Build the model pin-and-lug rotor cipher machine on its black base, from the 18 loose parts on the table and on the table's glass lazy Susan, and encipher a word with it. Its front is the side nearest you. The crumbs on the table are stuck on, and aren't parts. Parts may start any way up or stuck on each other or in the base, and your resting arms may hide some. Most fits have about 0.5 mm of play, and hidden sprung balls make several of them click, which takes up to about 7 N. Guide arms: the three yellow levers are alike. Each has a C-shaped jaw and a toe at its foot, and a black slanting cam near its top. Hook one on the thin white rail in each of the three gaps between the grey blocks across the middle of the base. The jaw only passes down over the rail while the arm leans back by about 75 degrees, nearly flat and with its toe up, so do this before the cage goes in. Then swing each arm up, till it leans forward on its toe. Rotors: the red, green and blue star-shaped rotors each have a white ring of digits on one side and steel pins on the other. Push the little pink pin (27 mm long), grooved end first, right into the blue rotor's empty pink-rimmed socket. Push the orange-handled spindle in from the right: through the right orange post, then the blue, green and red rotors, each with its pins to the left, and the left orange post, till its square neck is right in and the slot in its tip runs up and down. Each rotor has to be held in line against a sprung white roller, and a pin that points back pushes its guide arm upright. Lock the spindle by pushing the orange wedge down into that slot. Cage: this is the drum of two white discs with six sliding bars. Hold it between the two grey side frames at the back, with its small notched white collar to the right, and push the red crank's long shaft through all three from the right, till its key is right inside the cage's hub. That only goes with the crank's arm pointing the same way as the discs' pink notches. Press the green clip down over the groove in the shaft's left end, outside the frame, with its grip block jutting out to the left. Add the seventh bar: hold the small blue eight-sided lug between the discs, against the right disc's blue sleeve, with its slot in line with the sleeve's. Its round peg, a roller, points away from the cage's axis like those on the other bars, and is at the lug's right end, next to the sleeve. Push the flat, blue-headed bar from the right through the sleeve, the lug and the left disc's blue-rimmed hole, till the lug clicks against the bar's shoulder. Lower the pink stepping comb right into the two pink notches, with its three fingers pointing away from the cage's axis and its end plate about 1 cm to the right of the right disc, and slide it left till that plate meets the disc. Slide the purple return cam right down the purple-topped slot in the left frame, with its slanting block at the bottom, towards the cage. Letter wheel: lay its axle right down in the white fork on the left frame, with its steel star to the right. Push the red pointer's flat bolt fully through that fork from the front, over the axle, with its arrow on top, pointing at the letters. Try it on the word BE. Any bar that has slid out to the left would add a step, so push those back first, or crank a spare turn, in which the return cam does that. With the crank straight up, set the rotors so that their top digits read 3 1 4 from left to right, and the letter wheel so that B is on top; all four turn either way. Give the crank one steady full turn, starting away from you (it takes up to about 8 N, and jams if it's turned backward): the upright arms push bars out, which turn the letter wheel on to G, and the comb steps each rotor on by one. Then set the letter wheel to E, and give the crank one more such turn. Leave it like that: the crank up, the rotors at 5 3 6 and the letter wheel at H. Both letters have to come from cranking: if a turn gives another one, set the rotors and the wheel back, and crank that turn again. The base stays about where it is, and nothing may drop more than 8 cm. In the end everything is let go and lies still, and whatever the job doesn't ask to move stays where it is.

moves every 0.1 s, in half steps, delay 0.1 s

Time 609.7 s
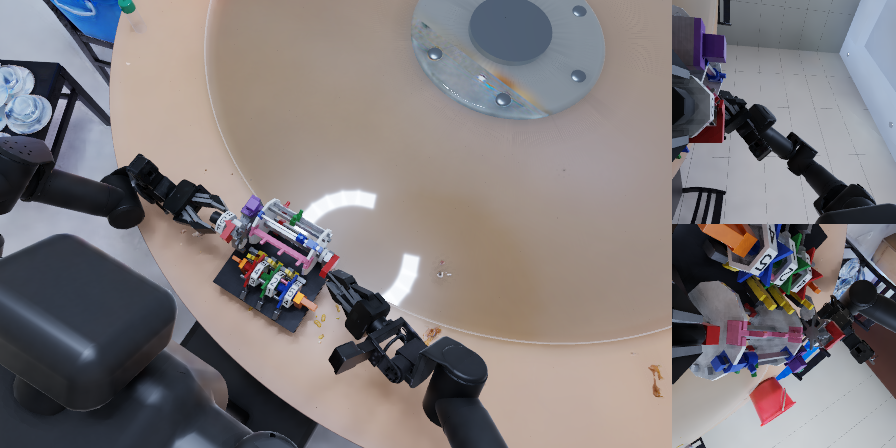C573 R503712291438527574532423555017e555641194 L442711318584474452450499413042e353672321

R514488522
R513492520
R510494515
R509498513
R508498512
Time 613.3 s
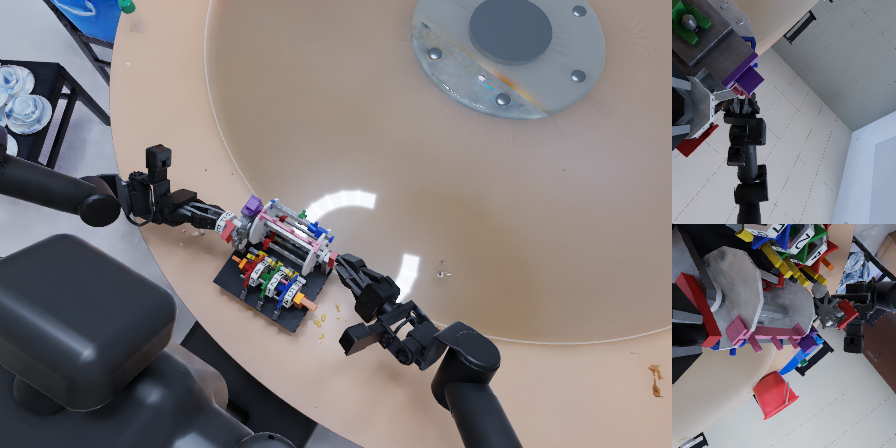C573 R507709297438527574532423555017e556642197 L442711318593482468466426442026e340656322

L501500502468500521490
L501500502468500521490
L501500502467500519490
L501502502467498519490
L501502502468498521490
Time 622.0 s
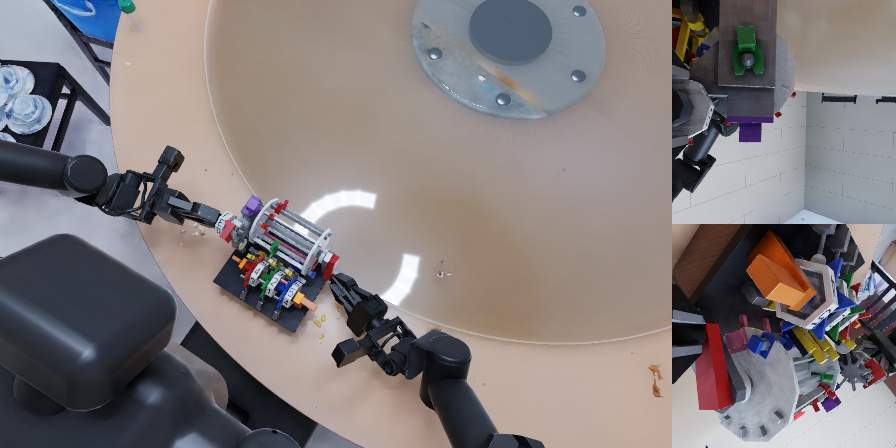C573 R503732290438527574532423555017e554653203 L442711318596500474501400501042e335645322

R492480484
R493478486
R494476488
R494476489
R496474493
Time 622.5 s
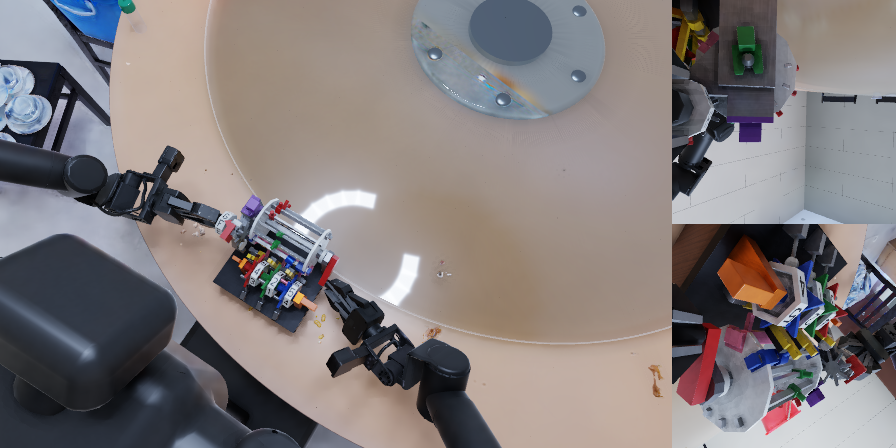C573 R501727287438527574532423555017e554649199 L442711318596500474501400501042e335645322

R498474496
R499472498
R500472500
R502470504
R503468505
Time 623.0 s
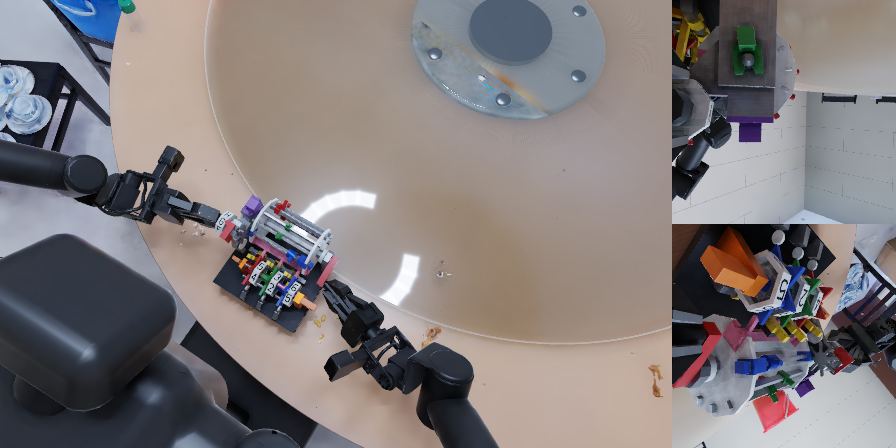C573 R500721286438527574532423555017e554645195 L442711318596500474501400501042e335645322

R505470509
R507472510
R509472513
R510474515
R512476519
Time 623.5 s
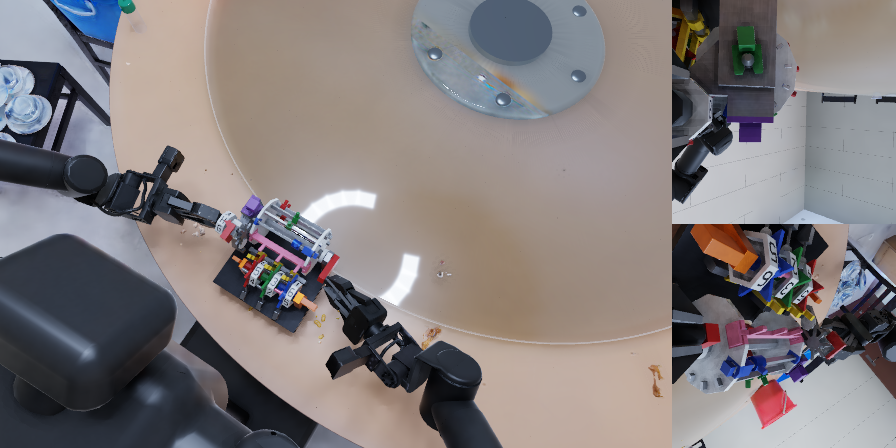C573 R502715288438527573532423555017e555642193 L442711318596500474501400501042e335645322

R513478520
R514480522
R515482524
R516486526
R514490522
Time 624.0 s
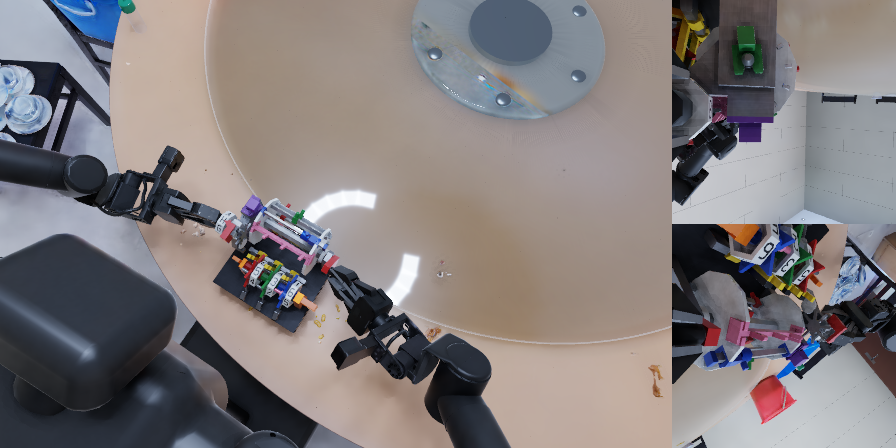C573 R504711292438527574532423555017e555641194 L442711318596500474501400501042e335645322

R511494517
R509498513
R508498512
R508498512
R507500510
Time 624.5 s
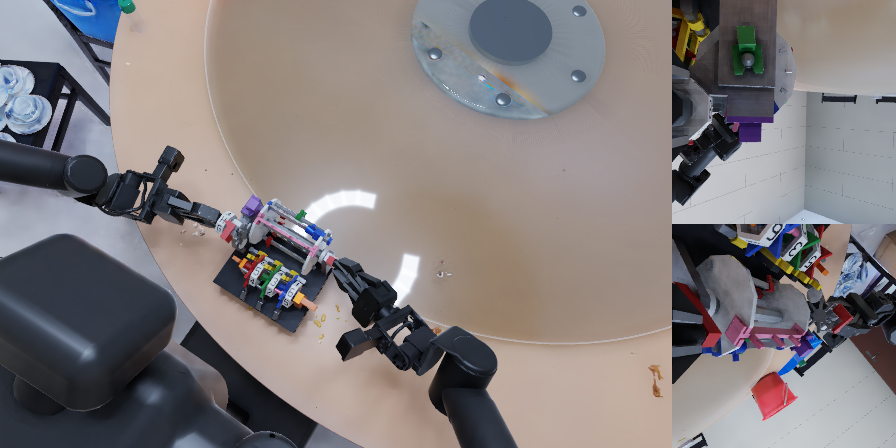C573 R506710295438526574532423555017e555642195 L442711318596500474501400501042e335645322

R507500510
R507500510
R505500506
R504500503
hold
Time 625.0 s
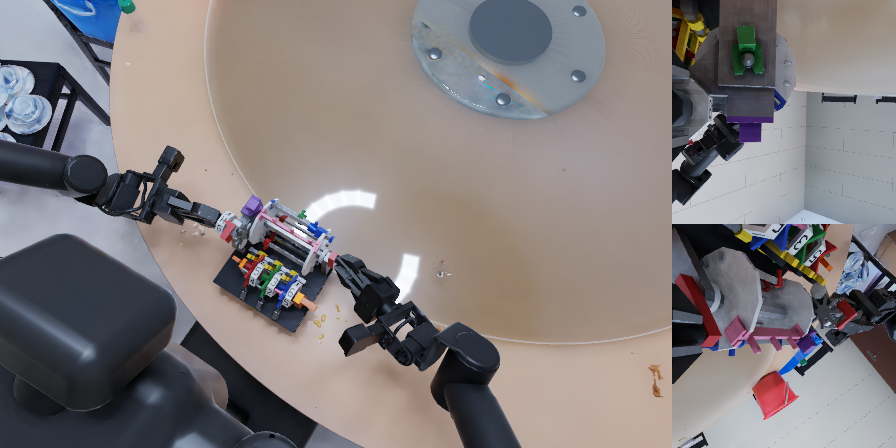C573 R506709297438526574532423555017e556642196 L442711318596500474501400501042e335645322

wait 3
R503500501500500500533
R503500501500500500533
R500500500500500500529
R498500501500498500511
hold
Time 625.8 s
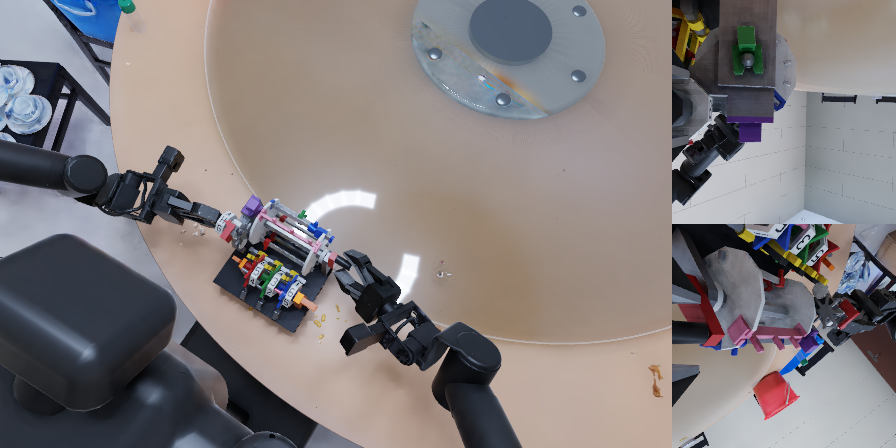C573 R507710297438527574532423555049e556642196 L442711318596500474501400501042e334645322

hold
hold
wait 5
R512494485 L480500506500500500508
R525488469 L461500511500500500508
R535488464 L452504516500500500506
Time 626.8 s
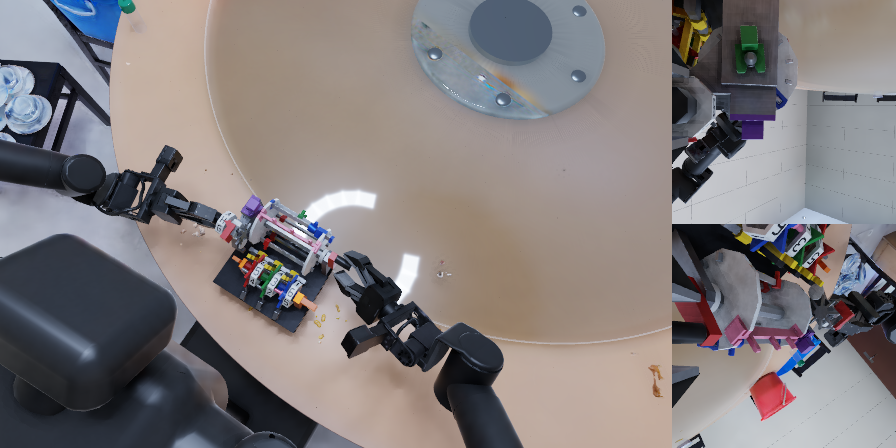C573 R509708294437527573532423555049e555641195 L438710319596500474500400501048e333644321

R533488465 L453504513
R533478467 L453494513
R530472471 L457486513
R526472475 L466482513
R513484486 L483488507
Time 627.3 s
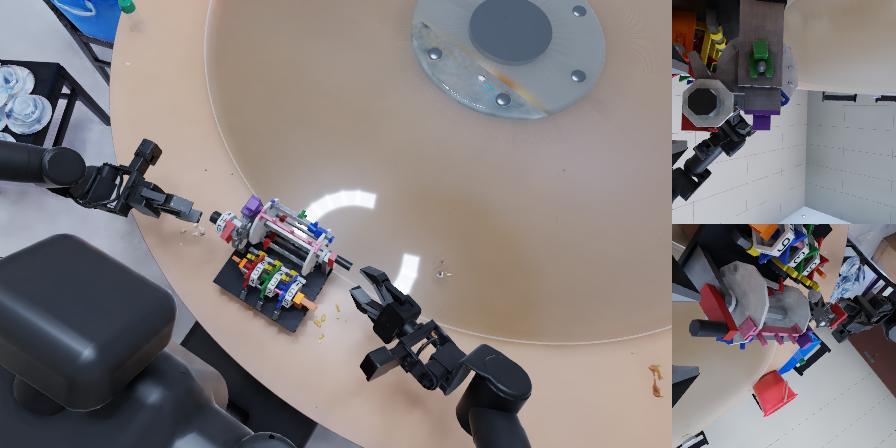C573 R516703286437527573532423555049e554636189 L427708322596500473500400501050e329640318

R510486488 L487490505
R509484486 L486490503
R511484487 L483490507
R509488491 L487492505
R507490492 L488494504
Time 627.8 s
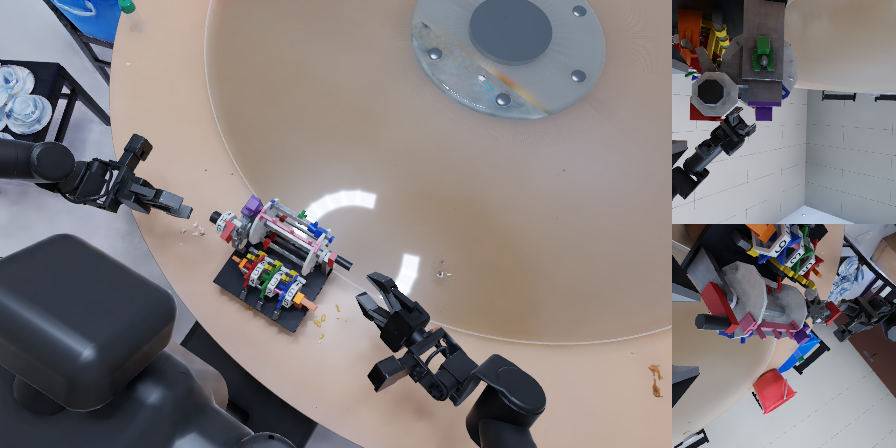C573 R518700283437527573532423555049e554633185 L423706323596500473500400501050e327637316

R507490492 L490494503
R508492494 L493496504
R506492495 L493496504
R508492494 L490494503
R506494495 L493496504
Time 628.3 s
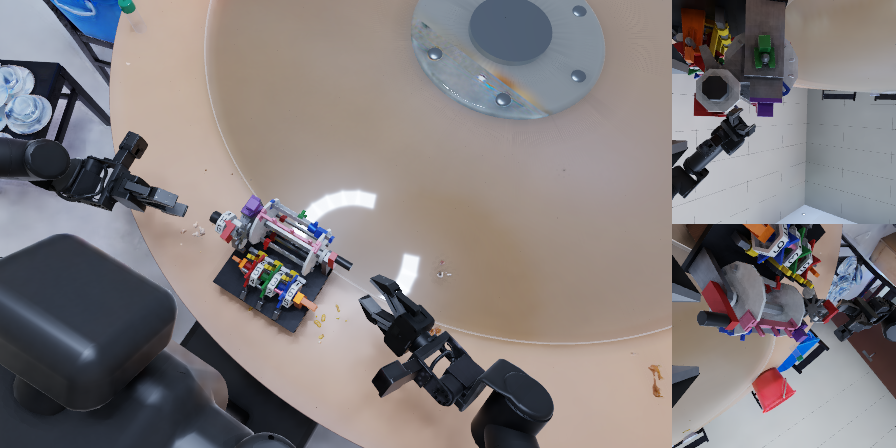C573 R520698281437527573532423555049e553632184 L421705323596500473500400501050e326636315

R504498498
hold
hold
hold
hold
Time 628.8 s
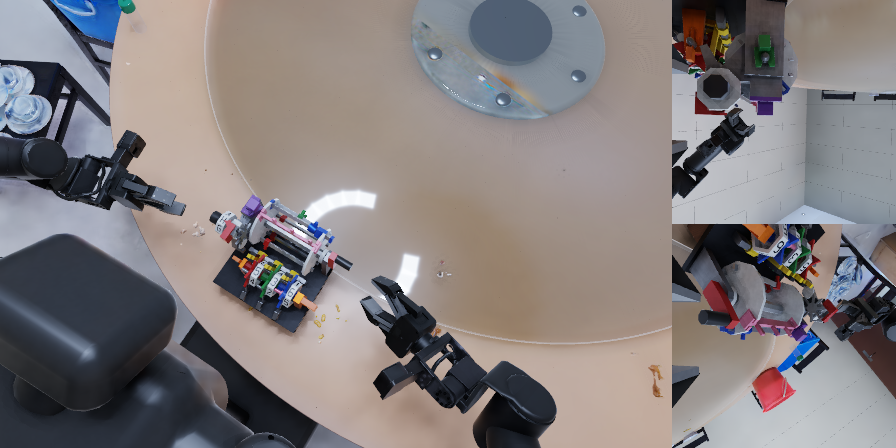C573 R520698281437527573532423555049e553631184 L421705324596500474500400501050e326636314

hold
hold
hold
hold
hold
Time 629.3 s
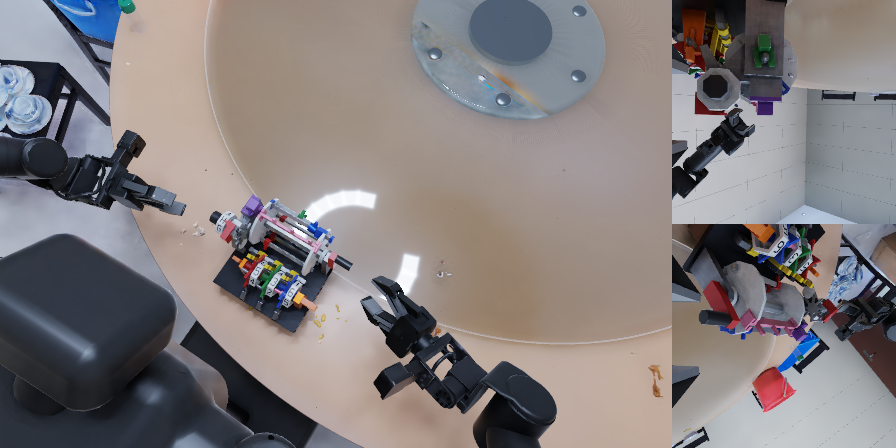C573 R520698281437527573532423555049e553631184 L421705324596500473500400501050e326636314

hold
hold
hold
hold
hold
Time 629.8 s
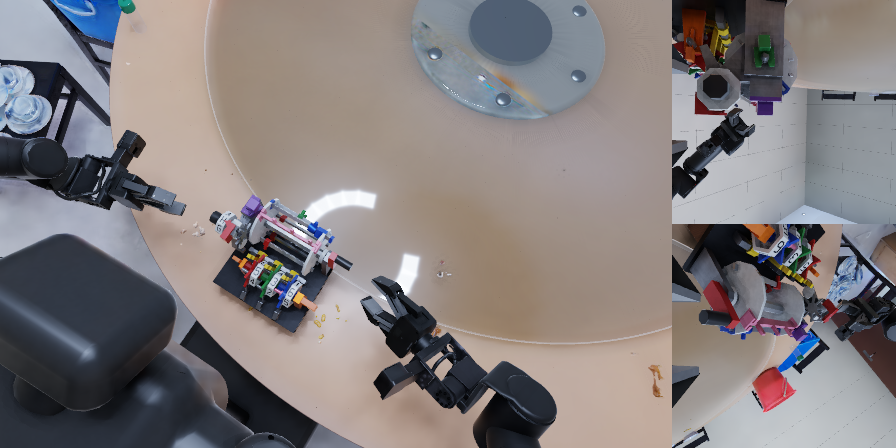C573 R520698281437527573532423555049e553631184 L421705324596500473500400501050e326636314

done
